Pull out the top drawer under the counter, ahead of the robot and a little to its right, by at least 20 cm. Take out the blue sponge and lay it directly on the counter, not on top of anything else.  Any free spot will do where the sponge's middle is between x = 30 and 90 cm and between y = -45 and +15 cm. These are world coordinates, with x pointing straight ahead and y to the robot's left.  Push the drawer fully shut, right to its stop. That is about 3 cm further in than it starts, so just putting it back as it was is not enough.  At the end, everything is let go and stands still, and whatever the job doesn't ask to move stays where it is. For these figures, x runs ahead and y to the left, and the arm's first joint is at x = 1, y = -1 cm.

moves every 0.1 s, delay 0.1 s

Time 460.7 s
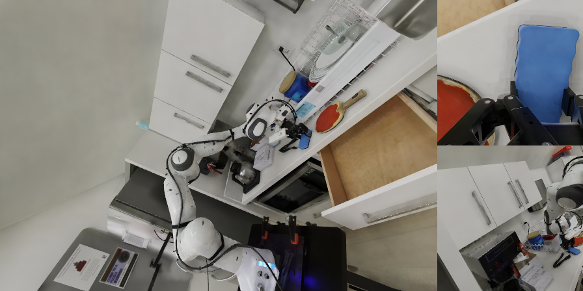C509 R488641476500600500436500577047e394511444

hold
hold
hold
hold
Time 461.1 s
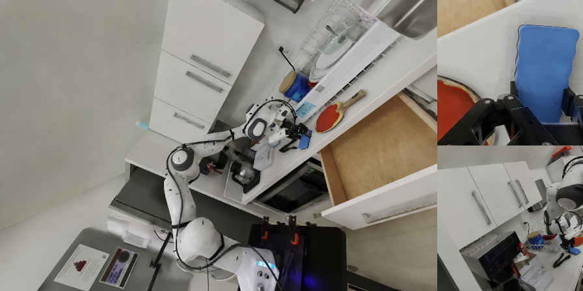C509 R488641476500600500436500577047e394511445

hold
R500500499500500500524
R500500499500500500524
R500500499500500500524
R500499500500500500515
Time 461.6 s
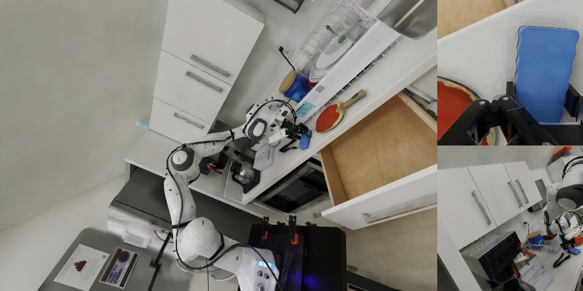C509 R488641475499600499436500577060e394511445

R501498501501500500506
R501497501
R501498502
R501498502
R500498502
R500498502
R500498502
R500498502
R500492502
R500487502
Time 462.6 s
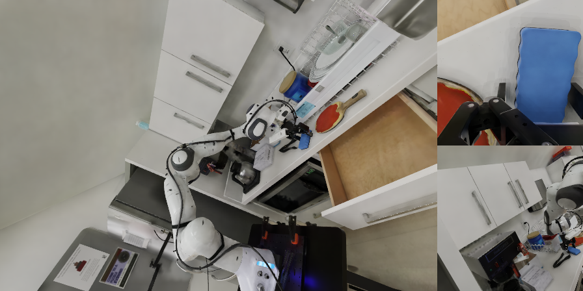C509 R488641475500600499436500577070e394510444

R499474500
R498463497
R489463485501500500500
R481468475
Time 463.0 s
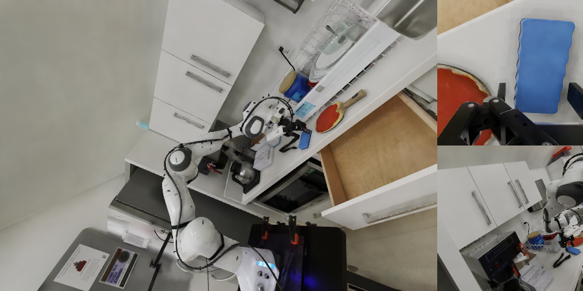C509 R490635476501600501436500577070e393507443

R467482456503500500492
R459493441505499499492
R451501427507499497489
R445503419509499497495
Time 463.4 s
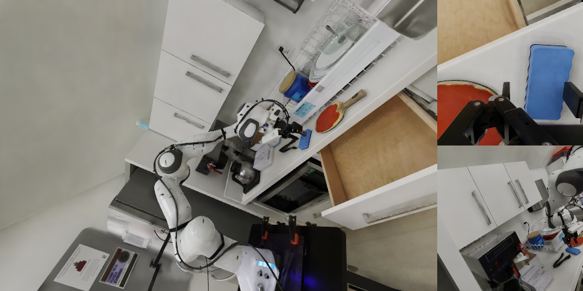C509 R485629465502600503437499577061e389497438

R444502418510499496491e495447441
R445500421511498496494e500450436
R453498426511498497489
R463496430511497497495
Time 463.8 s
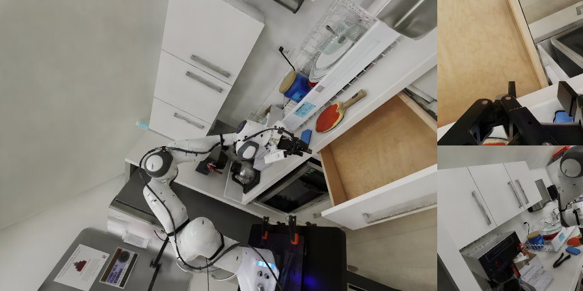C509 R471633440505599510436496577050e389486426

R473496432511497496490
R480498433510496495494
R487501429510495495487
R492503425510494495493
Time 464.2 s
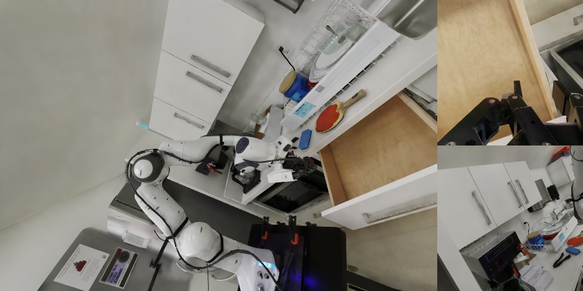C509 R464634419507598520435489575039e392480412

R498506420511493496485
R504508416512493496492
R509510412513493496486
R513513409513492496492
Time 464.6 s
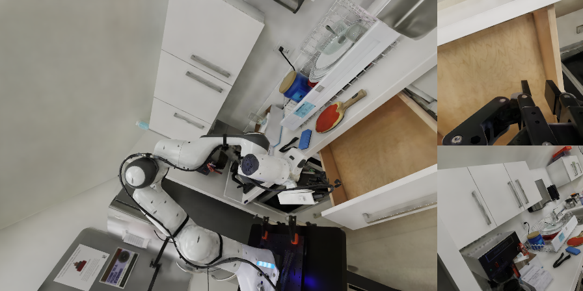C509 R463635395508595531430483569022e399479401

R516521410511492496486e551532466
R516529411510491497492e557543466
R512548425508491498492
R509563438507491499500
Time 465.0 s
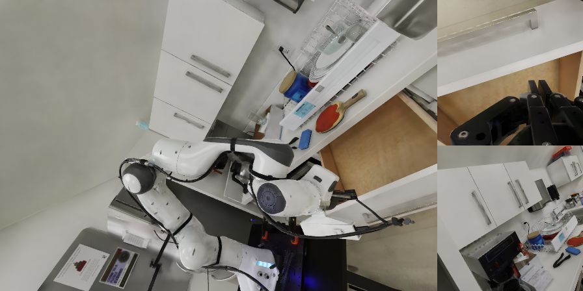C509 R467638366512588546424478562007e411487388

R505582458505492501500
R504594473504493501500
R506592489503495501500
R508585498503496500500
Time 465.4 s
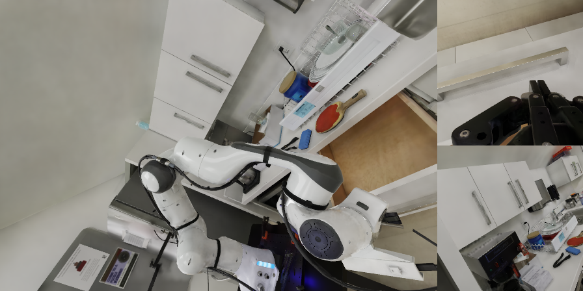C509 R467654356509586550421475557004e424501382

R510564503502497499496
R512545504501498499514
R510526501
R509514498
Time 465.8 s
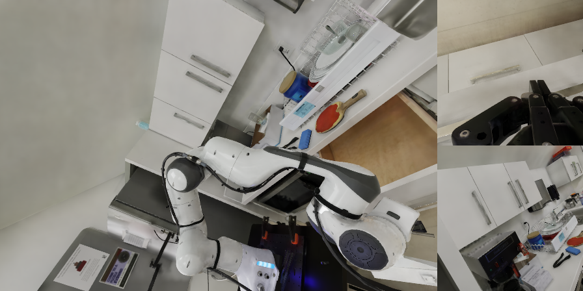C509 R468673358506585552420473553014e432516380

R506508496501501498490
R503506496501501498485
R502506496501501498490
R501506496
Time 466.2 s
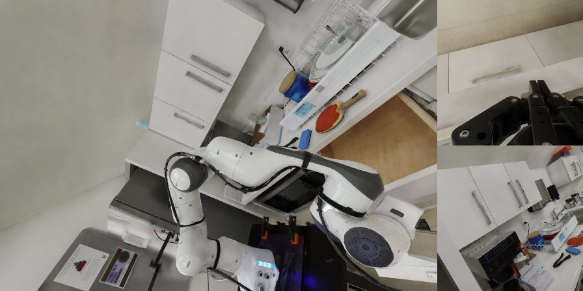C509 R469673358506585552419474553004e433518380

R500506497
R500506498
R500504500
R501502501
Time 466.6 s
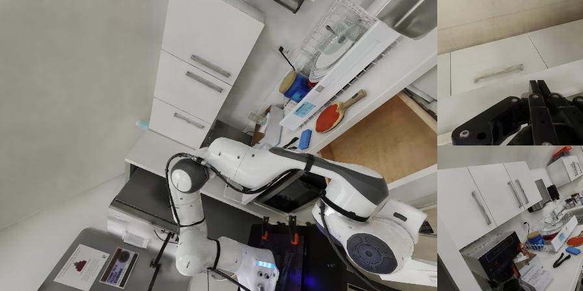C509 R469674357508585552419474553004e433519379

hold
hold
hold
hold
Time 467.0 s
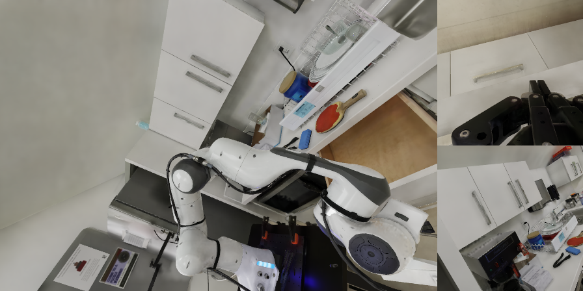C509 R470675357508585553419475553004e434520379

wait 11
R501499504
R503499507
R506499513
R509499519
R513499525
R515499529
R522499540
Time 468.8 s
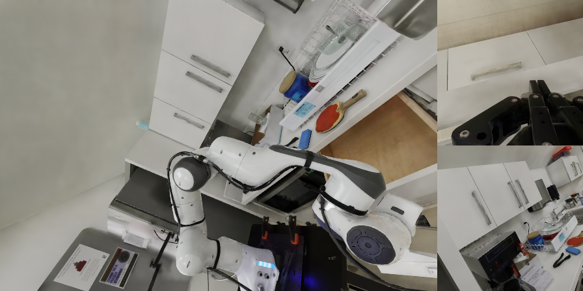C509 R471675361507585553418475552004e434520382

R528498552
R535497563
R538496570
R540496573
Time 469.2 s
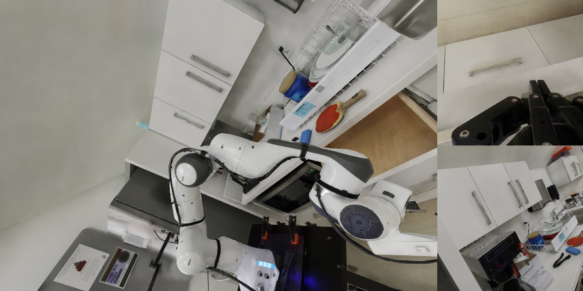C509 R477676372507585552419475552004e433520387

R539496572
R538496570
R538496568
R538497567
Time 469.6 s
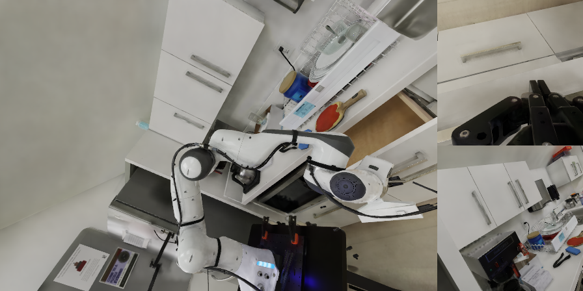C509 R487675393507585552418475552004e432520397

R539498567
R540500567
R541501568
R540502565
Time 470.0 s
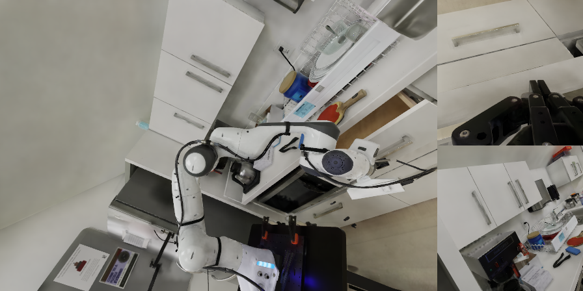C509 R495674410507585552418475552004e431522403

R538502561
R533502551
R528502542
R524502534
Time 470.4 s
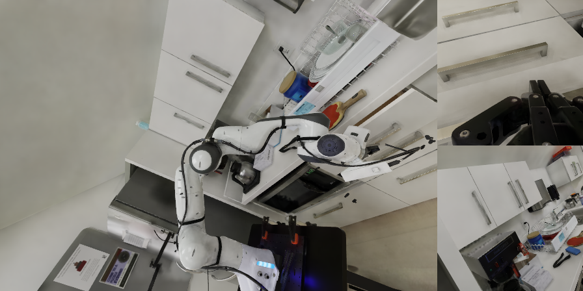C509 R503674425507585553419475552004e430525409

R522503529
R521503527
R521503527
R520503525
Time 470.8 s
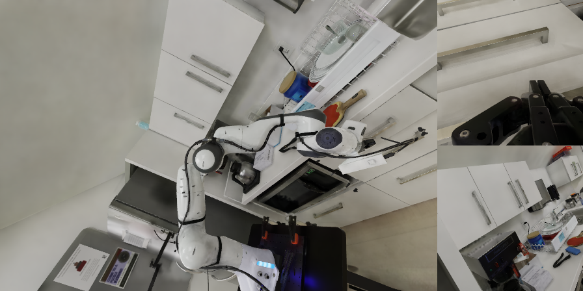C509 R506674431507584553419474552004e430527411

R519503523
R516503518
R514503513
R513502513
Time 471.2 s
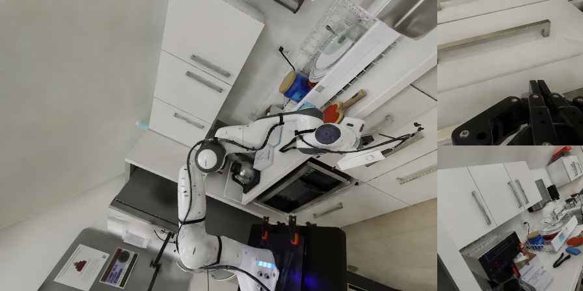C509 R508675434507585553419474553004e430529412

R513501513
R512501512
R512501512
R512501512
R512501512
R512501512
R512501512
R512501512
R512501513
R509499507
R506498501
R498492485500501500516
R489486468500501500516
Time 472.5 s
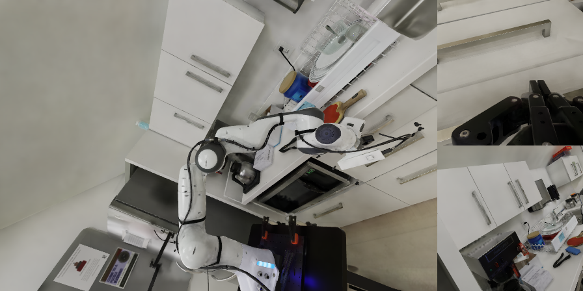C509 R508675434507585552419474553006e430528412

R481477454500501500540
R474469447501500500540
R475469458502500500540
R477472471502499500540
